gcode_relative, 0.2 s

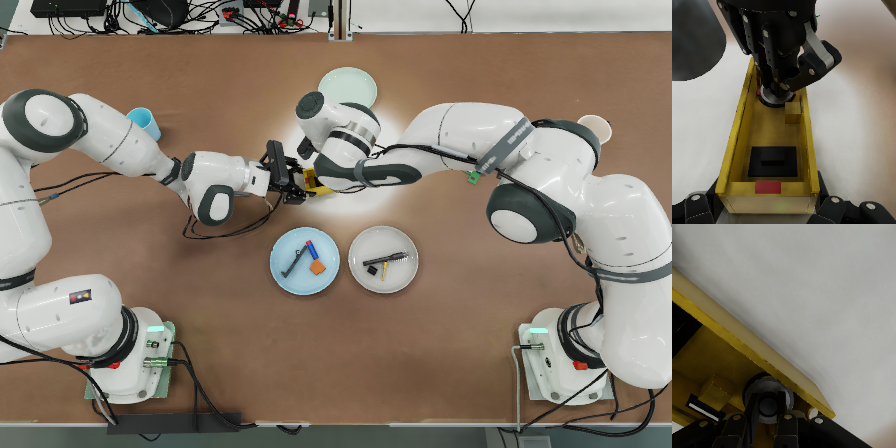R 453 -22 31, 6 -28 -96, 83 -51 20, 19. L 427 99 19, 17 -78 -60, -98 -21 0, 71. Camera -91 17 1055, 35 1 -94, 0 -100 -1

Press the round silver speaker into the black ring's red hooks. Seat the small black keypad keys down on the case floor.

T1 G91 G1 X-0.5 Y-1.2 Z-0.8 A0.0 B0.0 C0.0 S0.0
T2 G91 G1 X0.0 Y0.0 Z0.0 A0.0 B0.0 C0.0 S30.9
